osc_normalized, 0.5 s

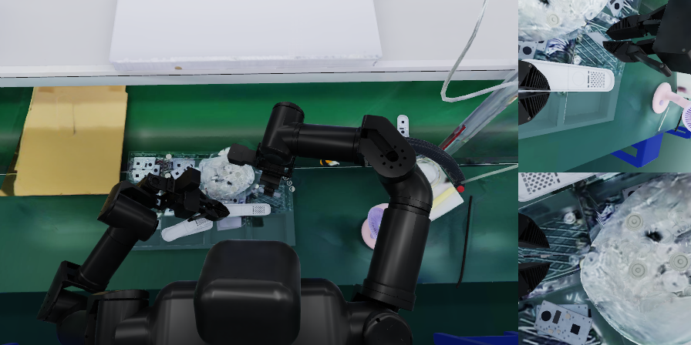R 394 -59 53, -7 3 -100, 95 -31 -7, 15. L 311 79 85, -13 -77 -62, -98 0 20, 1. Camera 18 -12 1161, 36 -1 -93, -2 -100 1

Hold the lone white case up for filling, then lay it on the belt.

[0.000, 0.004, -0.050, 0.003, -0.003, 0.013, 0.66, 0.000, 0.000, 0.000, 0.000, 0.000, 0.000, 1.00]
